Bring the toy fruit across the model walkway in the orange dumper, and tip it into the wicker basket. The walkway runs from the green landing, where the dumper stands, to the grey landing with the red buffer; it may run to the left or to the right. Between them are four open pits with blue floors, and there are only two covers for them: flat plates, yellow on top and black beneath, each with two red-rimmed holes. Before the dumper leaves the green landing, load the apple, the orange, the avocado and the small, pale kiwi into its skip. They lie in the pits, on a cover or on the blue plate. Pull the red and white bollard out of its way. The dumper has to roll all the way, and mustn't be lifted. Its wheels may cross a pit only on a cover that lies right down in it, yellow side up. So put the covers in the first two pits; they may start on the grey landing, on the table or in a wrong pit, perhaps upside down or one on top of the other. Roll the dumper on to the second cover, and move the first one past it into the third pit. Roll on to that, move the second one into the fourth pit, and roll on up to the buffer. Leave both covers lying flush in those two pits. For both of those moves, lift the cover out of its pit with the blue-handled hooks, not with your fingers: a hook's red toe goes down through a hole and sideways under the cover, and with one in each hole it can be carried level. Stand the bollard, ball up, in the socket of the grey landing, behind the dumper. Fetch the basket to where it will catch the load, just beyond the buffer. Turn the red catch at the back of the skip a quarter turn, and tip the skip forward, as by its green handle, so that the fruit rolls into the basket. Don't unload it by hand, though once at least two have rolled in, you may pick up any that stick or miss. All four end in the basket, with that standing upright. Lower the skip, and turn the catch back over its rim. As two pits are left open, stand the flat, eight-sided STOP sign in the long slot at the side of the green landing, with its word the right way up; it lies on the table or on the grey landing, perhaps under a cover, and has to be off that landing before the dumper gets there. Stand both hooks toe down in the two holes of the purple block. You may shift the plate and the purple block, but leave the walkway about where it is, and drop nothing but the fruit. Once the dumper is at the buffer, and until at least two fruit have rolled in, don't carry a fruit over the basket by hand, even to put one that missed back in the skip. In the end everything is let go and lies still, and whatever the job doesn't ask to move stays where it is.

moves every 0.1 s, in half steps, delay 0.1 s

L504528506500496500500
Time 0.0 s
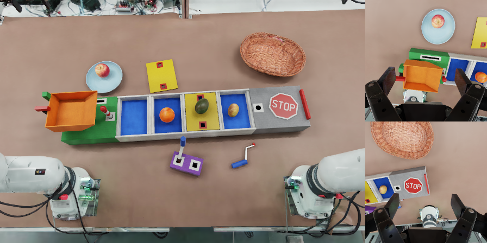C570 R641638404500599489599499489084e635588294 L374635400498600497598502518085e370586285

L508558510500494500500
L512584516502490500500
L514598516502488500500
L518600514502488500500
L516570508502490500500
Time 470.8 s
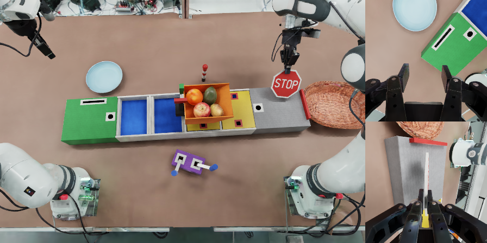C570 R611707386505570429506429430006e624610329 L373661378501600500566499425050e352587261

R504464498
R504474496
R504476496
R504476496
R504476496
R504476496
R504476496
R502476496
R500480498
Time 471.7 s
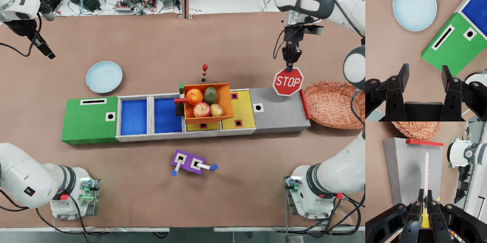C570 R612704386504570429505429430005e624608328 L373661378501600500566499425050e352587261

R500486498
R498492498
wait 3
R482496504502494506494
R468492509504486512494
R444486519507474522494
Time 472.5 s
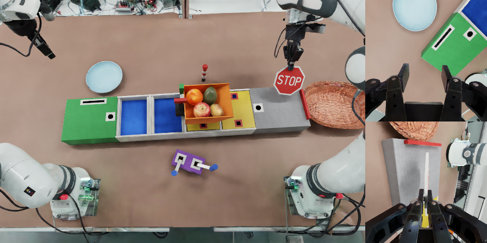C570 R610702386504571429507429430005e624607327 L373661378501600500566499425050e352587261

R429482526511464530494
R419482532515458536494
R417482536517456538494
R415484536517456540494
R415486536515456540494
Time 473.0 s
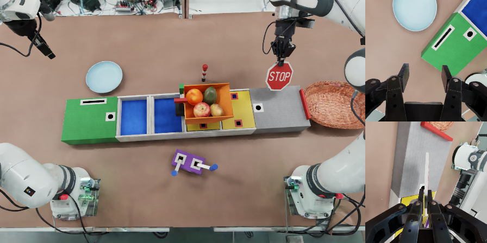C570 R597698390506577436535438430005e622607326 L373661378501600500566499425050e352587261

R413486536515456540494
R411486536515456540494
R409486536515456542494
R407486536513456542494
R407486536513458542494
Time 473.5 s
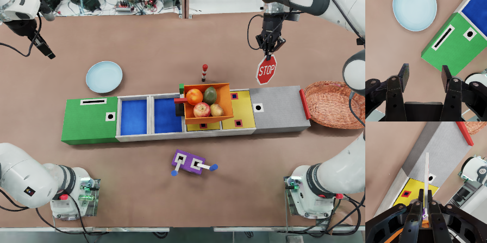C570 R583694395505583445565455439005e620607325 L373661378501600500566499425050e352587261

R405488536513458542494
R405490538513458542494 L510500500498490498482
R403490540513456542494 L518498502496480494482
R401492540513456542494 L532498503494466490484
R399494542511456544494 L544496505492456486500
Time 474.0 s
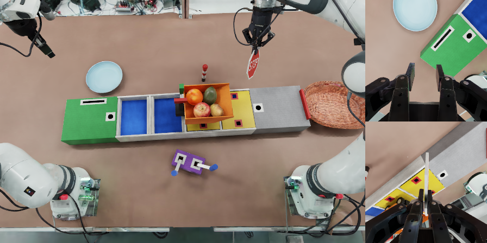C570 R568690399500588453587477456005e618607325 L374661378502600499571498430031e352587261

R397496544511456544494 L550496507490450486500
R397498546511456544494 L552496511488448484500
R397498544511456542494 L552496515486446484500
R395498540513456540494 L550496519486446486500
R419502532509468532494 L531498523488462492500
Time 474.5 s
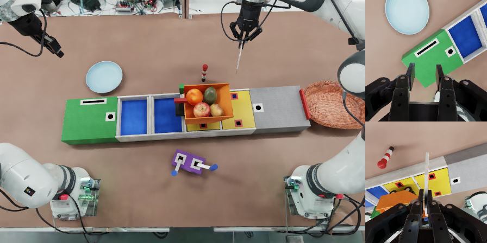C570 R554686404492591460598500481005e616609327 L384660376515599497589486456032e352587261

R421502526509470528494 L529500527490464492500
R427502522507470526494 L527502529490466492500
R428502520507470526494 L527502529490464492500
R440506519506478522494 L519504528492474496500
R446508517506480520494 L517504530494476496500
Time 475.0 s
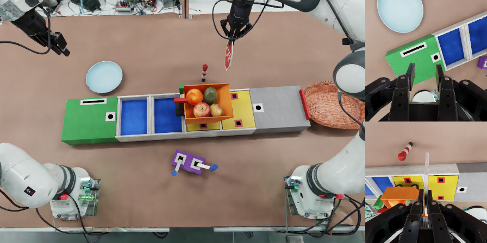C570 R544684405488592463599512498005e614610328 L389659376521598495594479475032e353587262

R450508515506482518494 L515504530494478496500
R452508515506482516494 L515504530494480496500
R454508513506484516494 L513504530494482496500
R456508513504484514494 L513506530496482498500
R458508515504486514494 L513506532496482498500
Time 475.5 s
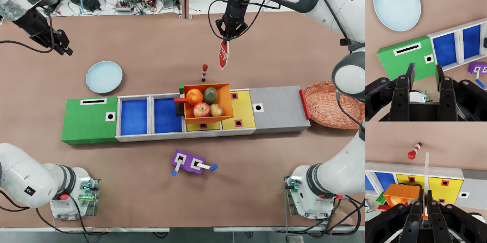C570 R540683405487593465598517507005e613611328 L391659376524597495596475484032e353587262

R458508515504486514494 L513506530496482498500
R462510515504488514494 L511506528496484498500
R466512515504490512494 L507508528496488498500
R472514515502492510494 L503508528498492498500
R476514515502494508494 L503510528498494500500
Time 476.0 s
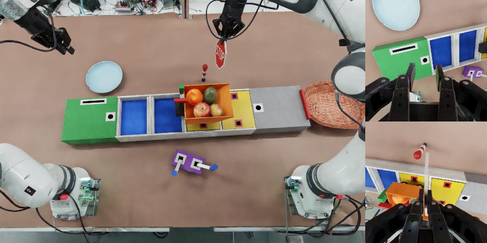C570 R537682405486593466597519512005e613611328 L393659377526597496596474490032e354587262

R476514515500496508494 L501510528
R478514515500496508494 L503510526
R478514515500496508494 L503510526
R478514515500496508494 L503510526
R478514515500496508494 L501510526
R478514515500496508494 L501510526
R478514513500496508494 L501508524
R482510510500498506494 L502506522
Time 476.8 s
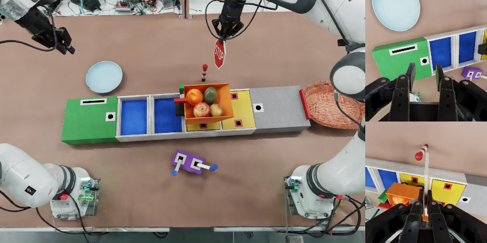C570 R535683406485593466597521513005e612612328 L393659378526597496596474492032e354587262

R488504506 L502502520
R494498502 L502502520
R496494500 L502500520
R498494500 L502502520
R498494498 L502502520
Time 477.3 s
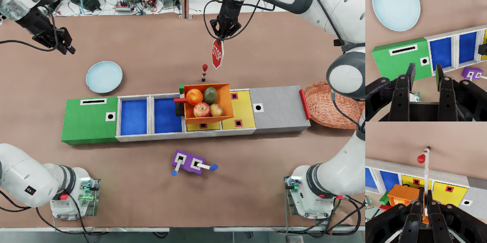C570 R534684407484593466597522514005e612613330 L393660378526597496596474492032e355586263

R498496498 L502502520
R498496498 L502502520
R498496498 L502502520
R498496498 L500502518
R498496498 L500502514
R498498498 L500502508
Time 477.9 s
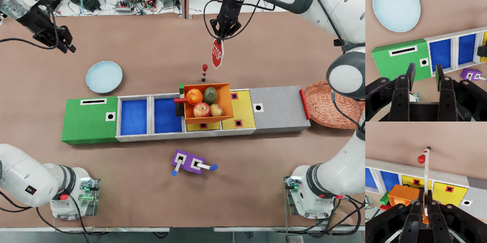C570 R534684407483593466597522514005e612613330 L393660380526597496596474493032e356586264

hold
L500498496
L498496494
L498496492
L498496492
L498498492
L500498492
L500498492
L500498492
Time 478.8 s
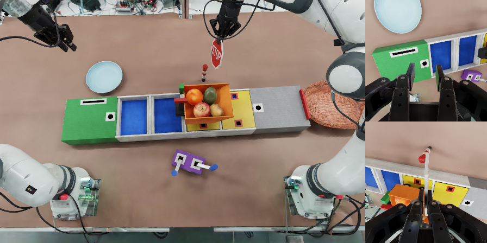C570 R534684407483592466596523514005e611613330 L393660381525597496597475494032e357586266

R478492494508486506494 L514496494498486494500
R452486487514472512494 L528496495494470488500
R432480478520462514494 L538496497490458486500
R423476468524456515494 L542498497488452486500
R423474466526454515494 L544502495486450486500
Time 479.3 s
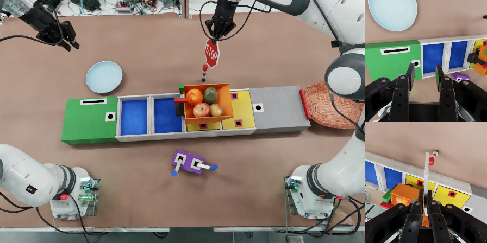C570 R525683405480593470591529531005e609613328 L398659382532595497594468511032e358586266

R431474466530454513494 L546504495484450486500
R441476469532454511494 L546504495482450486500
R445478467532454509494 L544504495480450486500
R447482465532454509494 L544504495478450486500
R447482463532454509494 L544504495476452485500
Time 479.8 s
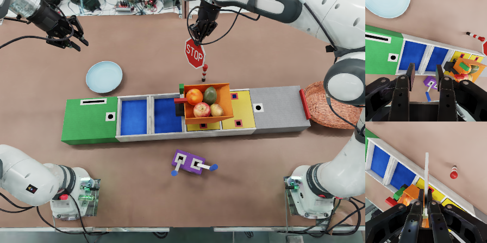C570 R508678400476595479573533560005e606612325 L407658383542591498582463544032e359586266

R447484463532454509494 L544504495474452485500
R447484463534454509494 L544502497472454485500
R447482465534454509494 L544502497470454483500
R447482465534454509494 L542502497470454483500
R445482463534454509494 L542502499470454485500
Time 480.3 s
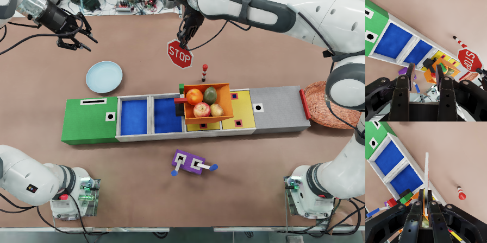C570 R493674394470594487549527583005e603610322 L417657383553585496561466572032e360585268

R445482465534454509494 L542502497470454485500
R443480465534454511494 L544502497470454485500
R441480465534454511494 L544502495470454485500
R441480465534454511494 L542502495470454485500
R439482467534454511494 L542500493470456485500
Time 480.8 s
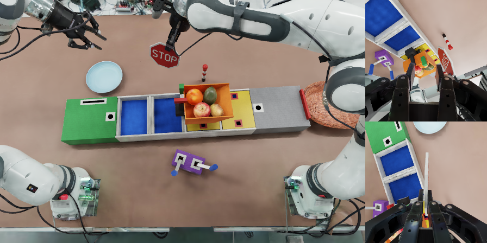C570 R479670389463593494520514597005e601610320 L426657385562578497534477591032e362585269

R443486469530458511494 L542502493470456483500
R449490475526462509494 L542502493470454483500
R466496485520476504494 L546516491476462487500
R482502494514486502494 L548526489480470492500
R492504500508492500494 L546530487486478494500
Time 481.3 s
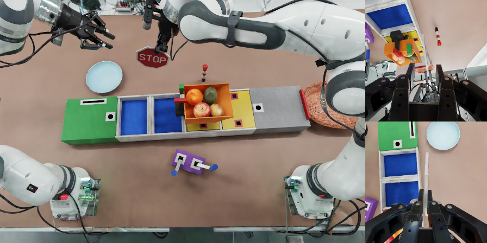C570 R470668384458591498500503600005e599610319 L435658386570572501508491599032e363585270

R496504502506496500494 L532524489490484496500
R498504502506496500494 L526522489494490498500
R498502502506498500494 L522520489496494498500
L522518489
L522518489
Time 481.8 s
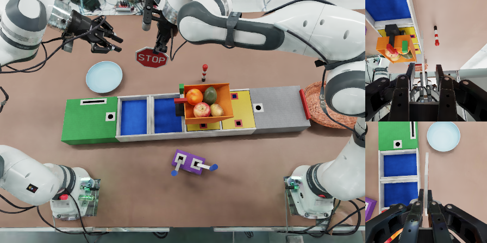C570 R470668384458591498499502600005e599610319 L440662386571570502502495600032e364585271

L520518488
L520516488
L518516486
R502504498 L516514486
R504504498 L512510486
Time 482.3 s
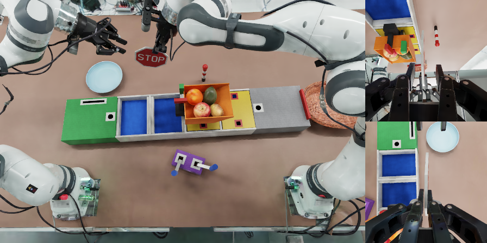C570 R469668384458591499497499600005e599610319 L443665386571570502501496600032e365585272

R504502500 L508506486
L506504486
L504502486
L504500488
L502498488
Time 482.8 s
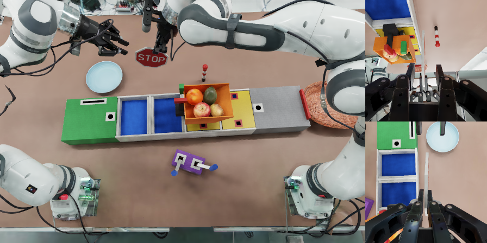C570 R470668384458591499497499600005e599610320 L444666386571571502501496600032e366585273

L500498490
L500498490
L500498490
L500498488
L500498488
L500498490
L498496490
L498496490
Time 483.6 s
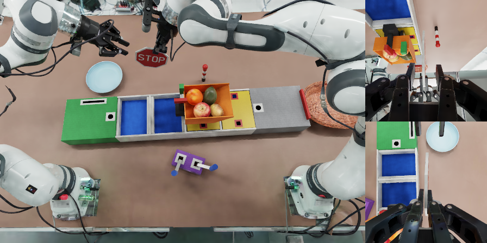C570 R470668384458591499498500600005e599610320 L444666386571571502501496600032e366585273

L498496490
L510510490
L522522491500498500500
L532532491
L534536493502498500500
L526530497
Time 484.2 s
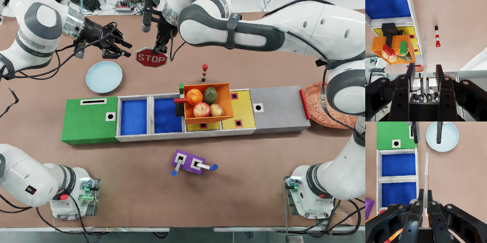C570 R470668384458591499498500600005e599610320 L447669385571570503499496600032e366585273

L522528500
L518522500
L518520502
L514516502
L514516502
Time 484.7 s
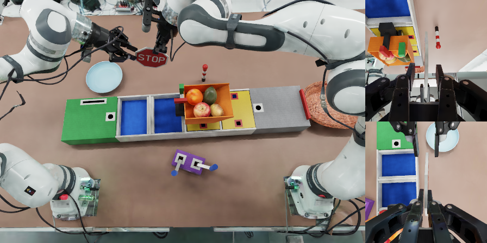C570 R470668384458591499498500600005e599610320 L451673385571570504498497600032e368585275

L514516502
L516516502
L518518502
L514516502
L510512502
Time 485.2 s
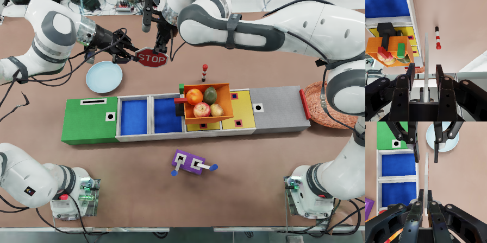C570 R470668384458591499498500600005e599610320 L453675385571570504498497600032e369585276

L506506502
L504504502
L504502502
L504502502
L504502502
L504502502
hold
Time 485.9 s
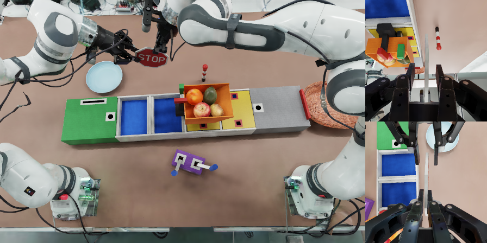C570 R470668384458591500498500600005e600610320 L453675385571570504498496600032e369585277

hold
L502502502500500500468
L500500502500500500468
L500498502500500500470
L500498502500500500486
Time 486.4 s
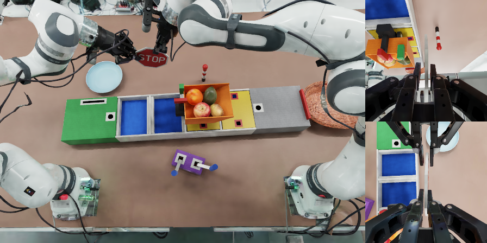C570 R470668384458591500498499600005e600610320 L454676385571571504499495600005e370585277

L500498500500500500495
L500498500500500500495
L500498500500500500495
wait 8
R500500500500500500526
R500500498500500500526
R500500500500500500526
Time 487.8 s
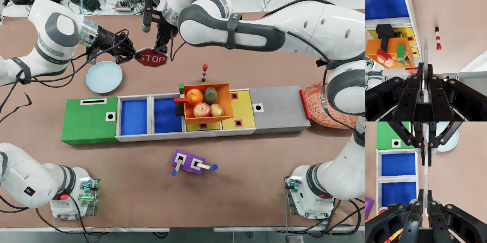C570 R470668384458591500498499600017e600610319 L454676385571571504499495600005e370585277

R500500498500500500514
hold
hold
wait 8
R506482500
R514466500
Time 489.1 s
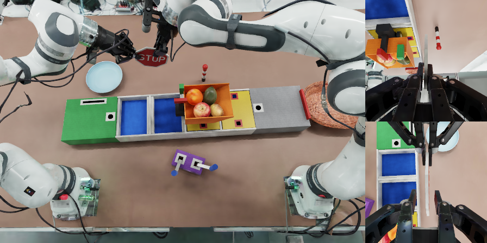C570 R470668384458591500498499600032e600609319 L454676385571570504499495600005e370585277

R524448501
R532436499
R534434495
R532434491494496500500
R520454490494496500500
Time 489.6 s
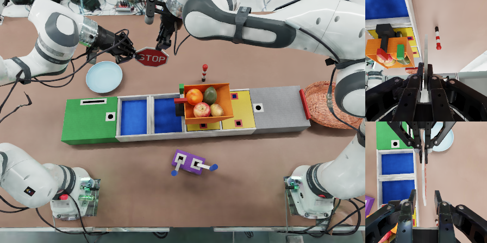C570 R475658386458591503500497600032e602606317 L454676385571570504499495600005e370585277

R508474490494496500500
R500488492494494502500
R494496494494494502500
R494496494494494502500
R494496494494494502500
R494496494494494502500
R494496494494494502500
R494496494494494502500
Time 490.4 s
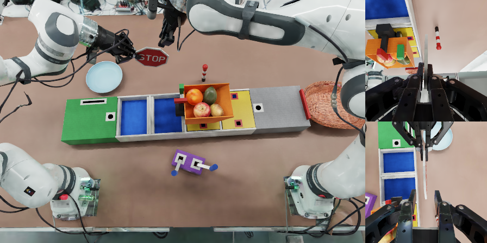C570 R477655385459591502500497600032e604604315 L454676385571570504499495600005e370585277

R494496498494494502500
R494494502496496502500
R492496504
R490500504
R490502504
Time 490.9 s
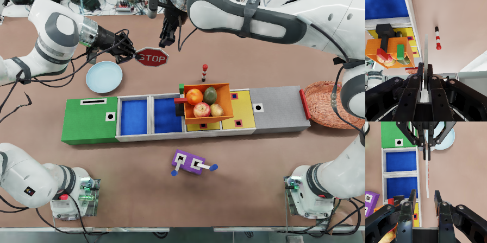C570 R477654384459591501499499600032e604604315 L454676385571570504499495600005e370585277

R490504504
R490504504
R518504514496502502500 L474510493498500498495
R547506523496504498500 L450520485498500496495
R545506523 L450520485
R565508523496506496500 L434524479500500492495
R578508518498508494500 L427522470502500490495
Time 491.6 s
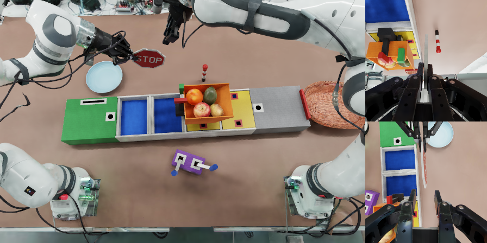C570 R482654388459591499502502600032e606604316 L448679385571571504498497600005e369585277

R594508516498510492500 L417522464502500488495
R580506510500508492500 L435512467502500488495
R586506510500508490500 L435510465502500486495
R588508510500508490500 L435512465502500484495
R598510516498510490500 L425518462502500484495
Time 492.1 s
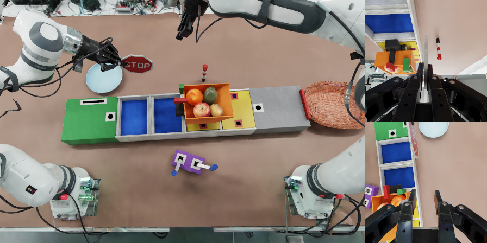C570 R496655392462593499507504600032e612600314 L435685382572569503498498600005e365585274

R580510514500508492500 L439512469502500486495
R586510516500510490500 L437512469502498486495
R590510518500510490500 L437510467504498484495
R600510520500512490500 L427516464504500484495
R582506516500510492500 L443510469504500486495
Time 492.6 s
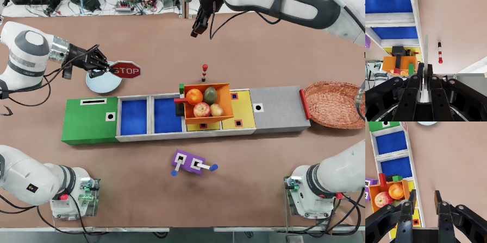C570 R510656397466594499513506599032e616597311 L422690378575566503497499600005e362585273

R588506516500510492500 L439510469504498486495
R592506516500510490500 L437512469504498486495
R602508520500510490500 L427516464504500486495
R584506516500508492500 L441512469504500488495
R586506512500510492500 L437516469504500488495
